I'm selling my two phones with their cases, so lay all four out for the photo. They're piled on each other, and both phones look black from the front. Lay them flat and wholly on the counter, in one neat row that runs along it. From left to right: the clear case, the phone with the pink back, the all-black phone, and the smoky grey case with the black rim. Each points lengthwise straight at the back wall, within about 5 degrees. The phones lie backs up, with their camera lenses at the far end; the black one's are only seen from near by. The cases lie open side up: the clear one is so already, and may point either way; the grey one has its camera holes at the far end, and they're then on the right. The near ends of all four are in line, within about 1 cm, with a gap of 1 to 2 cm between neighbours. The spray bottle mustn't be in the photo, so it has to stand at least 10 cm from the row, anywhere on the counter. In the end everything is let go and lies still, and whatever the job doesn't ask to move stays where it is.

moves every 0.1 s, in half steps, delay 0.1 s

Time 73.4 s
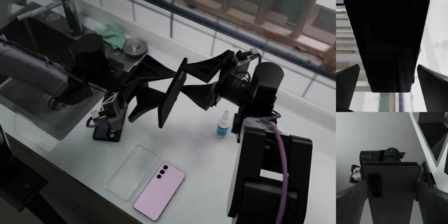C554 R507645379418503558503600500070 L504643367590499456501600500086

R537506475495512491490 L482504546489486509500
R530512447495514482490 L480506543482482512500
R519510423500514470490 L476500536474480514500
R510500440511510474490 L481500524477486513500
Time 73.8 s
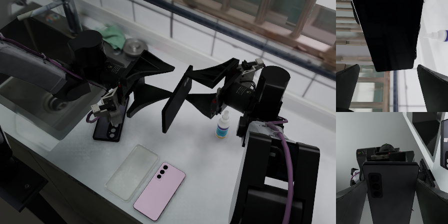C554 R511649374421512560505599487070 L502645373592502462496600496086

R505504443516506466490 L483504519475486514500
R501524436504508466490 L484510516470486516500
R497532429501508465490 L483508514470486516500
R496528427506506460490 L480508513467484518500
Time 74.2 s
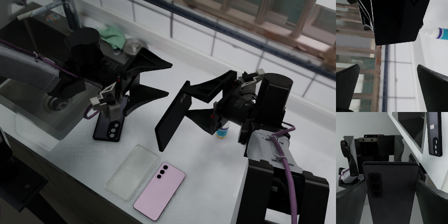C554 R509650364424524561517597483070 L500646375594505467489598484086

R495532425501506456490 L478512514463482520500
R496534434501504461490 L480508513468482516500
R497538436500502459490 L479510516466480517500
R493546429494502455490 L477516517461480521500
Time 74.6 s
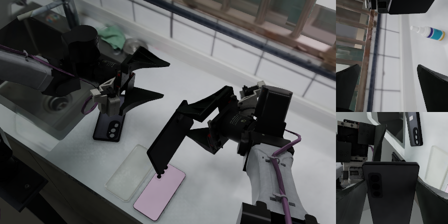C554 R509653352432540562534591478070 L498647376596510473482593469086

R493540442495500466490 L482512512468484516500
R501540447497502461490 L481506515467482514500
R504548441488504458490 L479508516462478519500
R504558432483504452490 L477508517457474521500
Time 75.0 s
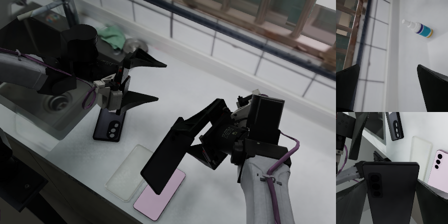C554 R508658343442556559550582472070 L496651377596517478475584452086

R510556440484504450490 L479500521458472519500
R519560448484506450490 L482494521459472516500
R527562453481506449490 L485488522458470514500
R533564461480506447490 L486484524459470513500
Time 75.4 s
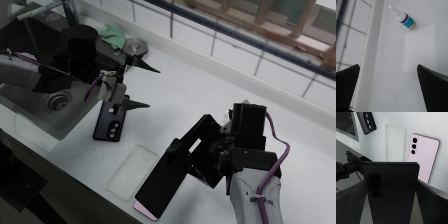C554 R508665334458574553567565463070 L491657378595527485470567432086

R536562466480508447490 L486482524459468513500
R545556478482508446490 L487482526461466512500
R550556484479508445490 L487482526461466512500
R556556494477508446490 L486482524461466512500
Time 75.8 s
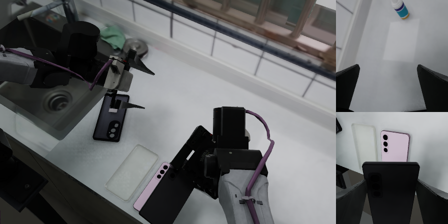C554 R511673328479587544579542456070 L488660379593537492474547416086

R558552507480508447490 L484484525461464512500
R557546516483506452490 L484482525463464511500
R554546516483504457490 L487482526465462510500
R544550510483502466490 L487482526465462510500
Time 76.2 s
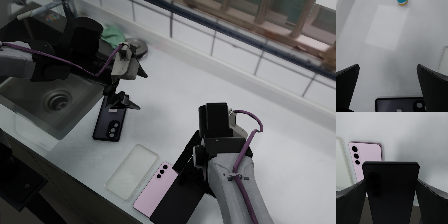C554 R518681329501594533585517450070 L484663381588547498484526405086

R535552506486500474490 L486486524465460510500
R525544504490500482490 L486488524466458512500
R518536504493498488490 L486494524464458513500
R513526499494498489490 L487496526466458512500
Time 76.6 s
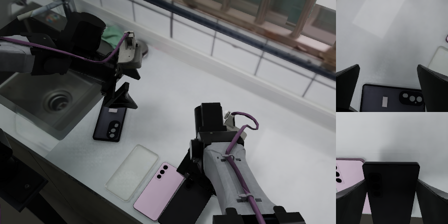C554 R522689330511596526585504448070 L481664382582556504500507400086

R510520497495498491490 L487500526464456513500
R509514495496498493490 L486504524465456515500
R507510496499498494490 L487502526467454514500
R507510496499498494490 L488502527468454513500
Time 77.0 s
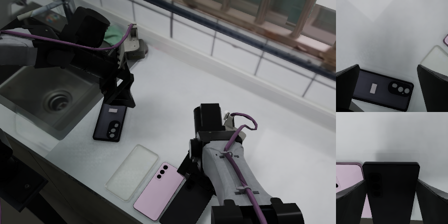C554 R522691330512596524585502448070 L477666383574566509520491402086

R507510496497498495490 L487502526471452514500
R506510494497498495490 L487504526471452514500
R506510494497498495490 L485504527473450513500
R506510494497498495490 L485506527474450514500
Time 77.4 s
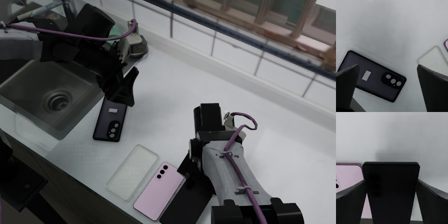C554 R522691330512596525585503448070 L473669384564575513541479411086

R506510494497498495490 L485506527474448514500
R508510493497498495490 L485506527476448515500
R506510494497498495490 L485506527478448514500
R506510494 L485506527480446513500
